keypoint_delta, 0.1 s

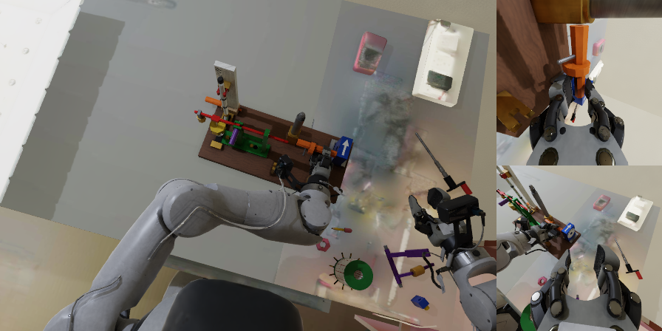R 396 761 94, -27 43 86, 96 0 30, 44. L 219 931 241, 29 48 83, 16 -88 45, 19. Camera 1031, 0 98 21, 100 0 0

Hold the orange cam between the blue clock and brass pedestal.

R500500500496500499504500501 L501502503497517492503484509
